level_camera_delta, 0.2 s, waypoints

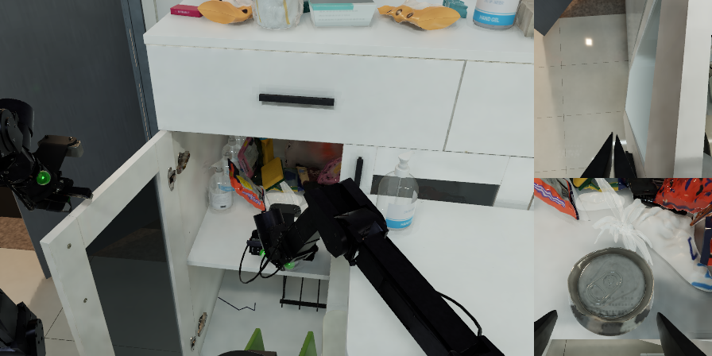R 45 814 899, 13 59 80, 99 0 -15, 88. L -356 517 664, 12 87 48, 97 -1 -23, 3. Camera 609, 0 56 83, 100 0 0

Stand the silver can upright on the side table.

R501510516499498500501
